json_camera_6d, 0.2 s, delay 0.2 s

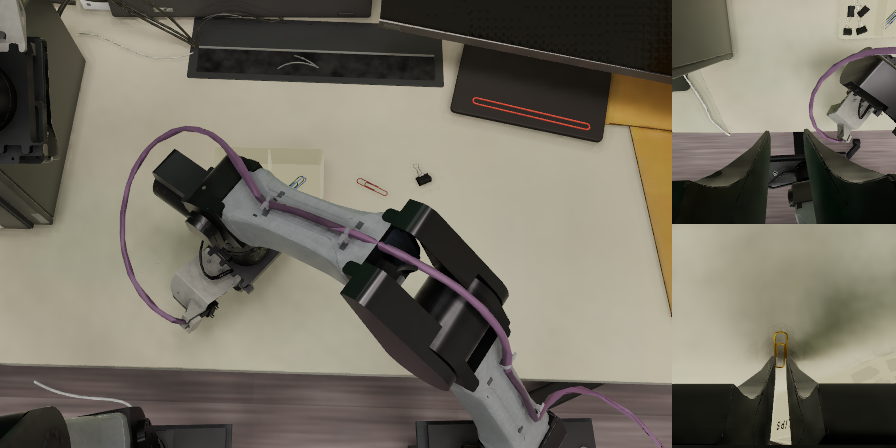R -85 29 848, 0 32 95, -74 -63 22, 9. L -277 -74 563, -3 -14 99, 100 2 3, 27. Camera 818, 3 -36 -93
{"right": {"position": [-0.085, 0.029, 0.848], "rotation": [-0.668, 0.706, -0.237, -0.745, -0.631, 0.219], "gripper": 0.009}, "left": {"position": [-0.277, -0.074, 0.563], "rotation": [0.020, -0.990, -0.139, 0.999, 0.017, 0.028], "gripper": 0.027}}

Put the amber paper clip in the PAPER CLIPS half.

{"right": {"position": [-0.088, 0.033, 0.827], "rotation": [-0.736, 0.626, -0.257, -0.677, -0.688, 0.262], "gripper": 0.000}, "left": {"position": [-0.277, -0.074, 0.563], "rotation": [0.020, -0.990, -0.138, 0.999, 0.016, 0.028], "gripper": 0.026}}
